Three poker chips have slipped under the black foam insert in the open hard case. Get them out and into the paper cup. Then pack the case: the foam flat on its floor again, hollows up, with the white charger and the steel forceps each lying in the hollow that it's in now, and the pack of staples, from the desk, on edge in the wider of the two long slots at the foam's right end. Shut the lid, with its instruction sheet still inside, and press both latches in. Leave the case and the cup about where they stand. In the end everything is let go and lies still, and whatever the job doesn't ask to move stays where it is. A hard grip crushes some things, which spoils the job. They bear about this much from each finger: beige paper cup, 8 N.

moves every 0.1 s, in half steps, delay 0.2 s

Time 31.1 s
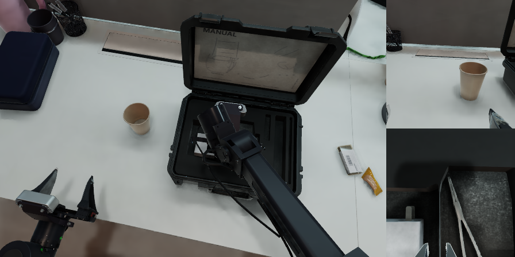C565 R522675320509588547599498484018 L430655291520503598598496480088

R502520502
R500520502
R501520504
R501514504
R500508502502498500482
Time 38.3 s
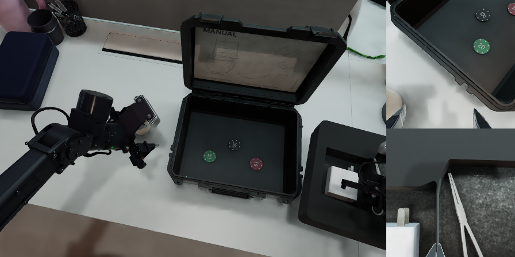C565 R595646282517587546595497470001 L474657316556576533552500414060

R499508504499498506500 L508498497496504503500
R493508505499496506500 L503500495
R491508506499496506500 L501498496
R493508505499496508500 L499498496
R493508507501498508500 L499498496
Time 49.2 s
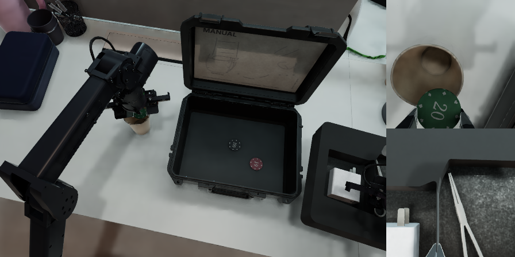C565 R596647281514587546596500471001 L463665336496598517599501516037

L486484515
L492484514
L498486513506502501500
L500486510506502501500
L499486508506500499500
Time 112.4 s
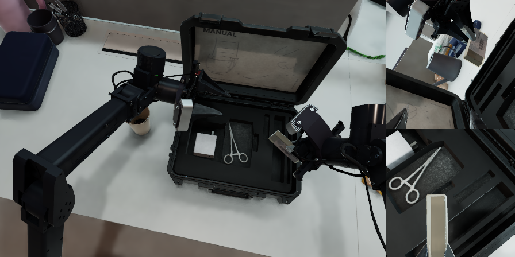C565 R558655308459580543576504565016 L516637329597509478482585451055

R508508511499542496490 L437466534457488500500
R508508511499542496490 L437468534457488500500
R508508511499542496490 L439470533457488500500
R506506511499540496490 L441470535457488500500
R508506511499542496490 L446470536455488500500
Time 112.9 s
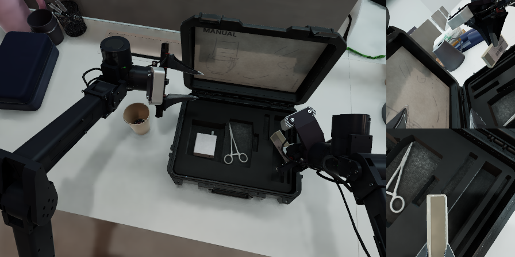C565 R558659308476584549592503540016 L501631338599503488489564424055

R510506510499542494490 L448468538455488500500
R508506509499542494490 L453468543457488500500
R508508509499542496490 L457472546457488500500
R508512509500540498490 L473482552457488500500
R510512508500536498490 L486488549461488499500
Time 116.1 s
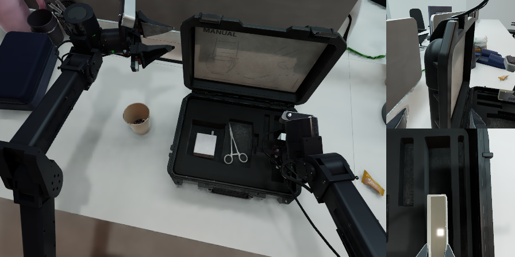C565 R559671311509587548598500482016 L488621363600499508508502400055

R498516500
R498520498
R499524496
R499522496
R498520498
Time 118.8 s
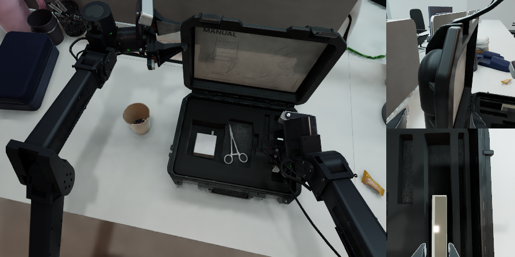C565 R559669310510588546598498482022 L498621364600499509509502400055

R500476500 L520502498
R500476500 L518502499
R502482500 L512502500
R502488500 L506502499
R500490502 L504502497
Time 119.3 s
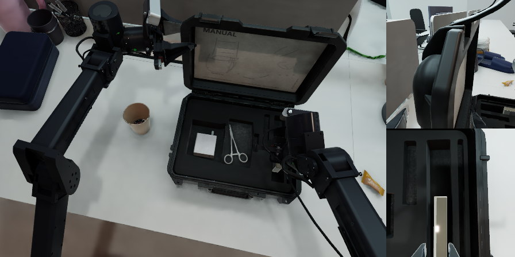C565 R559665310510588546598498482022 L501621364600499509509502400055

R500490502 L502502498
R500490502
R500494500 L504502497
R500496500 L504502497
hold
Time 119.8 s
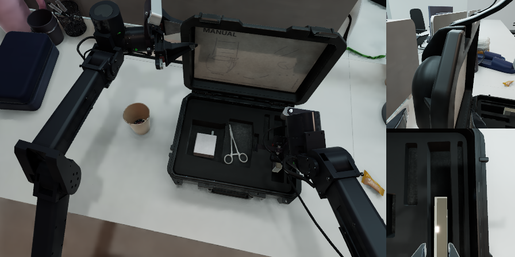C565 R559665310510588547598499482022 L501621364600499509509502400055

hold
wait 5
R495500472504498499500 L500498500500500500495
R488500445508496499500 L500500500500500500495
R484500436512494500500 L500498500502500500492
R485502440516492501500 L500498500502500500492
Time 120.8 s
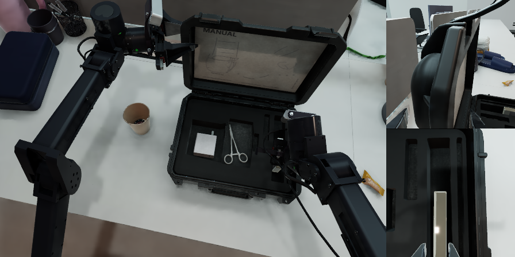C565 R558664305510587549599498483022 L502621364600500509509501400051

R485504440520486500500 L495500472516506501495
R483504440526482499500 L490502445531510501500
R484506442528476499500 L490498423541516501494
R484506444530474499500 L491496414545522500495
R480508445528474499500 L493504414545522502500
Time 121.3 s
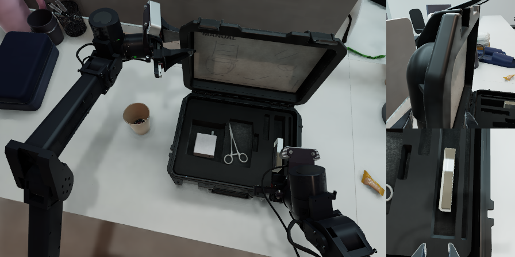C565 R555665288503577563600501494022 L500623357600500507507513401042

R478512443526476499500 L493510418545520504500
R480520445522478500495 L494514424545518504500
R480524447518482501495 L492522430543516504500
R481528453512486500492 L490530435544512506500
R484528456510490500492 L491534437544510506500
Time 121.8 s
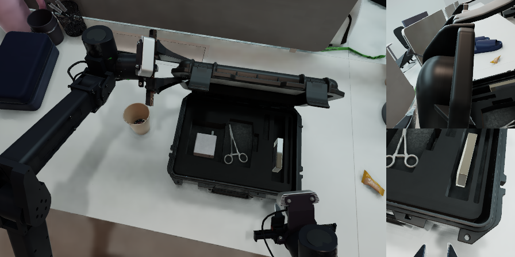C565 R551668272491564577599500511018 L498626339600503493492546411040

R488530457508492501493 L489540439544508506500
R488532457506492501495 L489542441544508506500
R491522475504496501495 L492546446544508506500
R497510492500500500495 L493546448544508506500
L492550453544506506500
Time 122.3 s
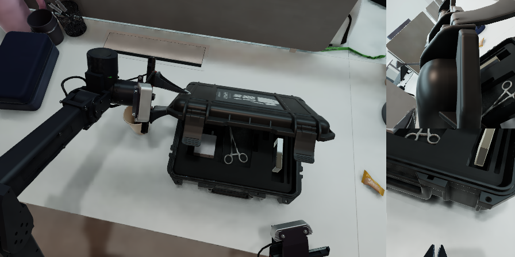C565 R548674263485558580598499518003 L496634325599511489484569429040

L492552455544506506500
L495552458545508504505
R498502500500500500506 L495552462545508504505
L496552466545508502506
L497550470545508500500
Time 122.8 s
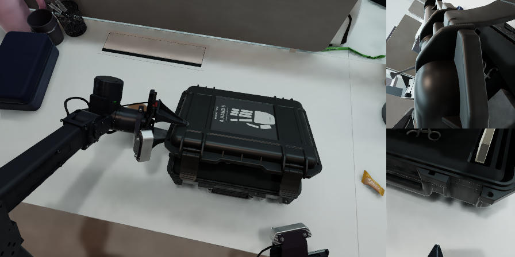C565 R548675262486558580598499518000 L495650313597523490475587459044

L498544476540508499500
L498540480538508499500
L491528485534506496500
L482522491529504493500
L473508497523504492500
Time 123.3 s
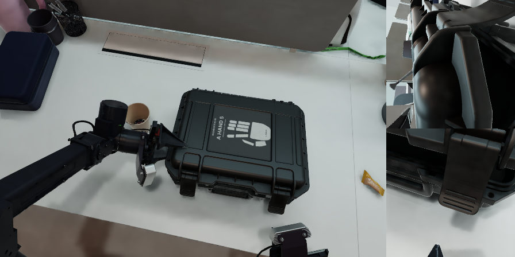C565 R548674262486558580598499518000 L494665307595530494469594487048

L470498501517504491500
L468488502513506492500
L469484499508506490500
L479482496504506491500
L485480495503508491500
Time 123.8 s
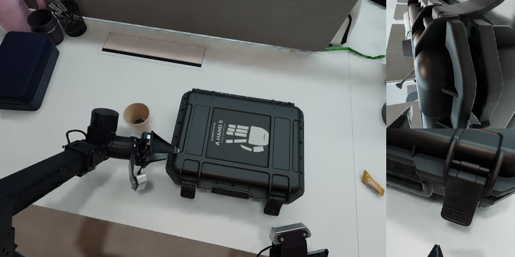C565 R548674262486558580598499518000 L486669308595530499470595498048

L486480492501508492500
L485480495499506492500
L485490495495504495500
L485492495495504497500
L485492495495504497500
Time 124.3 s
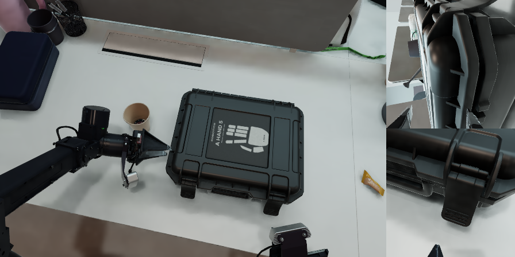C565 R548674262486558580598499518000 L483666309596528498472596502048

L491494494495502495500
L497496492495502495500
L501496492495502495500
L501496494495502495500
L501496494495504497500
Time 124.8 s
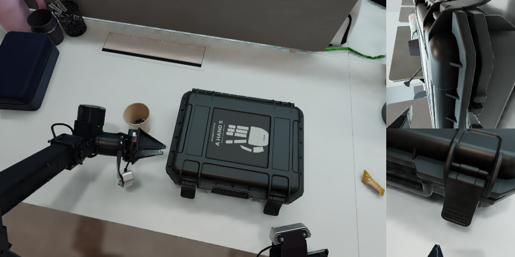C565 R548674262486558580598499518000 L481665309596528498472596502048

L501496492495504497500
L499498494
hold
hold
hold
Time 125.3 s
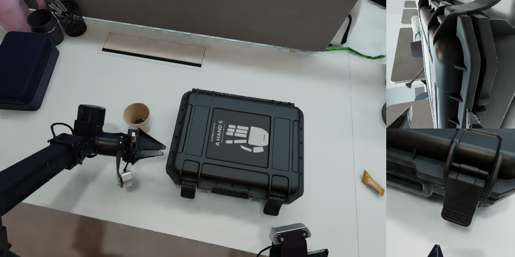C565 R548674262486558580598499518000 L481664308596527496473596501048

hold
hold
hold
hold
L490500475487488498500
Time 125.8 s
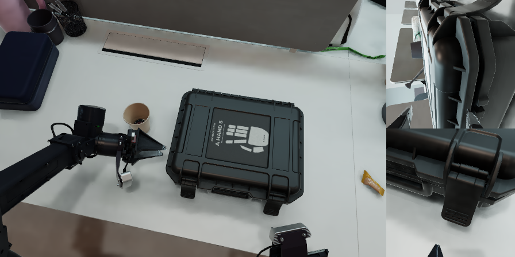C565 R548675262486558580598499518000 L481665308596527496473596501048

L481498449475478496500
L483494450469472495500
L489496463469470497500
L495502474469468497495
L500502478469468497495
L505502483469466495493
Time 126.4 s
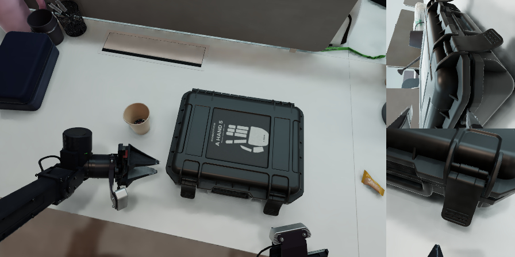C565 R548675262486558580598499518000 L477665296597524508479594474046

L505502485467466496495
L506502487469466495492
L506502487468466493494
L506504489468464493492
L504504491468464493494
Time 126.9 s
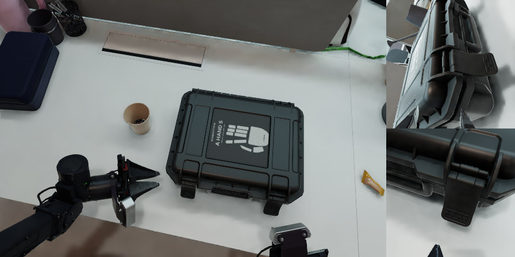C565 R548675262486558580598499518000 L479666289594525523490584447035

L504504491468464493492
L504504489468464493493
L506506491468464493492
L504508491466464494494
L503510491466464494492
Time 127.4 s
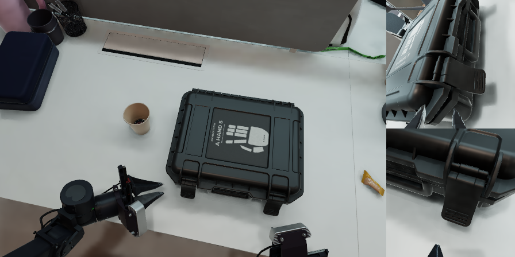C565 R548675262486558580598499518000 L481667284589528536506570429024

L502510489468464493493
L504512489469462495492
L504510491469462495495
L505508493468462493495
L505504495470462491500
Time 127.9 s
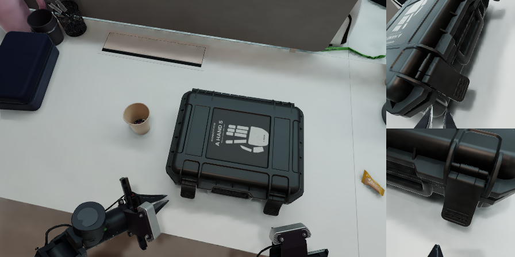C565 R548675262486558580598499518000 L484670279580537547526549417012

L507504495470460491500
L509504494470460491500
L511504496472460491495
L514504498472460491495
L514504499476462490500
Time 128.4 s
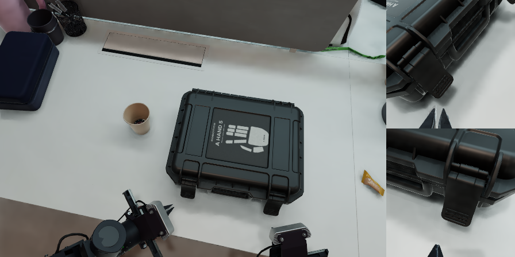C565 R548675262486558580598499518000 L488673274568548555550524417000

L513502502480466491500
L511502504484470493500
L505498507493480493506
L503498506495482495500
L507496505493482495500
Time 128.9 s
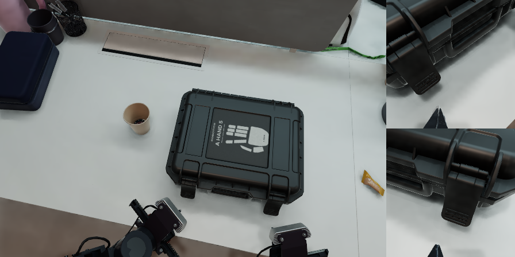C565 R548675262486558580598499518000 L492675272559555558566509425000

L509496504491480496500
L509498504491478496500
L505498505495480495500
L499496506499486496500
L496492509504490497500
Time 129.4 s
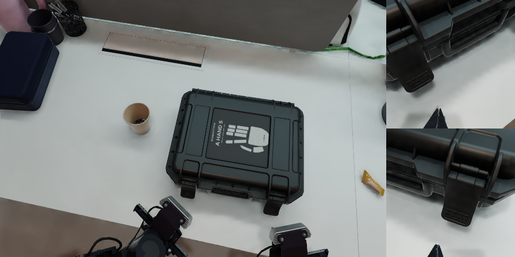C565 R548675262486558580598499518000 L494676271555559559573501432000

L497490509504494497500
L497490509504494499500
L497490509506494499500
L497494509504496499500
L499496504
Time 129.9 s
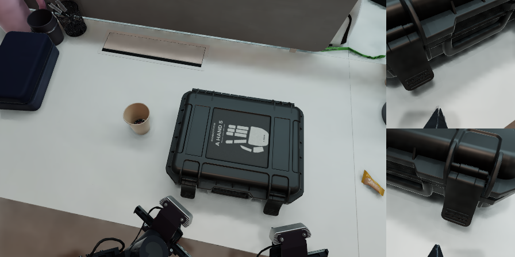C565 R548675262486558580598499518000 L494676272553559561576500435000

hold
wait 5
R505508517 L503506518
R510516535 L508512535
R512516543 L514516542
R508512543 L517514540500502498500
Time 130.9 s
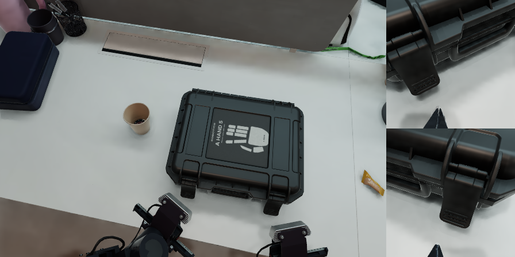C565 R549677265487559580599500517000 L494677276551559563577500437000

R501504526 L514506522
R500502522 L511504518
R501506526 L510506523
R502504520 L509506517
R499500518 L508506513
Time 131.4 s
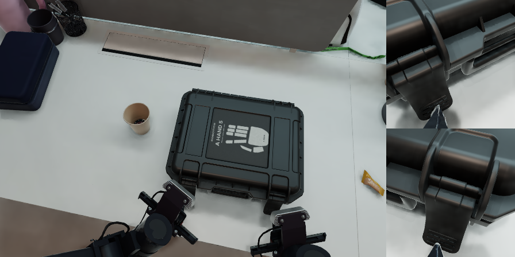C565 R551681272486560579599500517000 L496680283551559563578500437000

R500500520 L509506515
R500500520 L509506515
R499494514 L507502507
R499494514 L507502507
R499498516 L506504511
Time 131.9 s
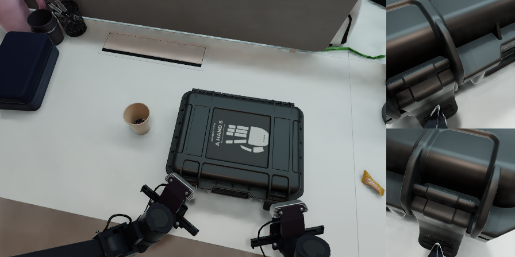C565 R551682275486559579599500517000 L497681286551559563577500437000

R501500518 L506506513
R501498516 L508506511
R498496511 L504502511
R499492508 L500498510
R499492506 L499498508
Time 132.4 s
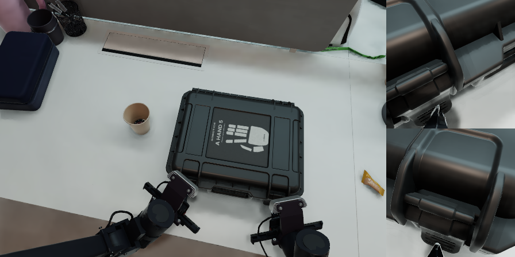C565 R551683277485560579598500518000 L498682288553559561576499435000

R499492506 L499498508
R501492506 L499498508
R501492506 L499498508
R499492506 L499498506
R499494504 L499498506
R500496502 L499498504
hold
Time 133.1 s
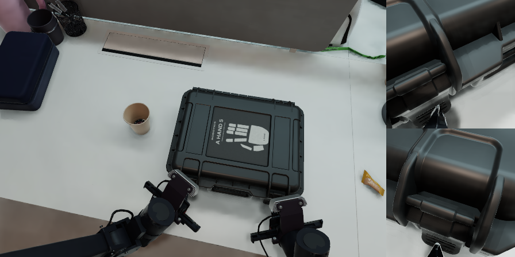C565 R551683278485559579598500518000 L498682288553559561576499435000

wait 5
R496494480500500500514 L495492483502498500514
R493488461500500500505 L491486463502498500505
R495486448494500499517 L487476451498500500517
R500488445489502498516 L490474443494506501516
R505478450490502500540 L486470446492506503540
R508470454492502499530 L485468448492506503531
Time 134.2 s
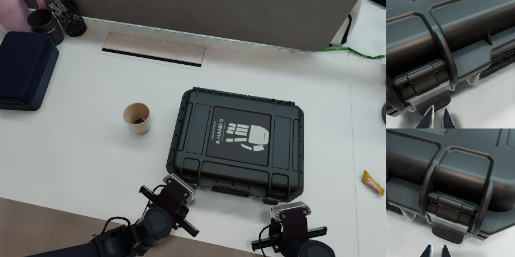C565 R550675272485555582598499518021 L496675284551555566579501438020

R506468456492500499540 L483466452492506503540
R506470456489500498531 L485464452492508503532
R505490469489500498518 L491484463493508505519
R503510481489500498500 L498504476493506505505
R502518489492500499500 L501516482493506505500
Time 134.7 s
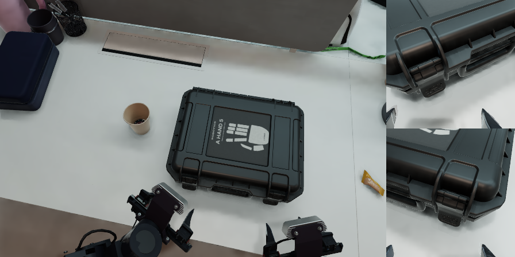C565 R552664265485555582598499518077 L492665277551555565578500438077

R501514494494500499500 L503512483494506503500
R499514494 L505510483494508501500
R499514494 L505510483494508501500
R499510494 L505508485494506501500
R499508496 L502506489
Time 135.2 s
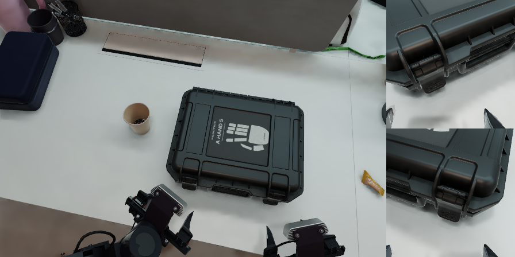C565 R552665264486557581598499518079 L492665276551557565578501438079

R500506498 L501504496
hold
hold
hold
hold
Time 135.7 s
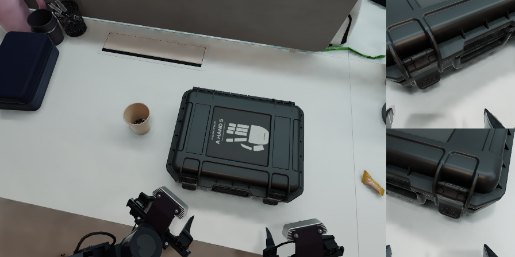C565 R552666263486558580598499518079 L492666275552559562577500436079

hold
hold
hold
hold
hold
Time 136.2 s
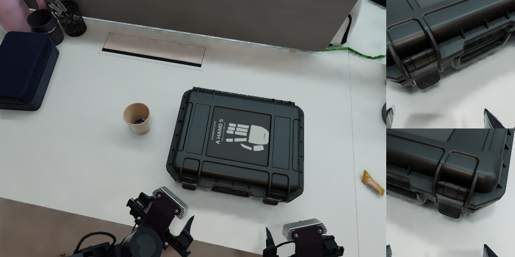C565 R552666263486558580598499518079 L492666275552559562577500436079

hold
hold
hold
hold
hold
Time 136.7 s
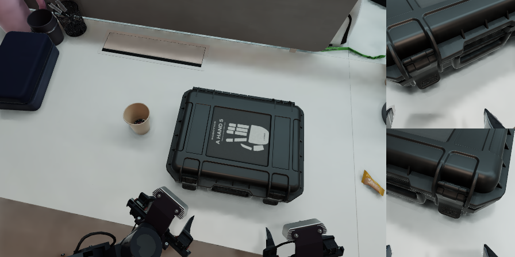C565 R552666263486558580598499518079 L492666275552559562577500436079

done
